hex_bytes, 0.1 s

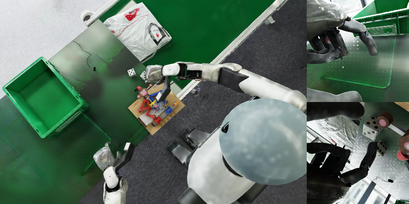R -7 1120 315, -10 99 7, -99 -10 0, 36, tips 93 97 105, 39 148 135, 15 103 70, -4 109 76, -20 105 68. L -213 1088 -50, 1 97 25, 66 18 -73, 56, tips 98 -97 97, 41 -161 135, 15 -102 70, -3 -112 70, -17 -107 70. Camera 1236, -1 98 18, 100 1 0

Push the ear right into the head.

7ED7B68187D783B82D70380080080080080080080080080080080080080080080080080080080080080051C800800800800800800800800800800800800800800800
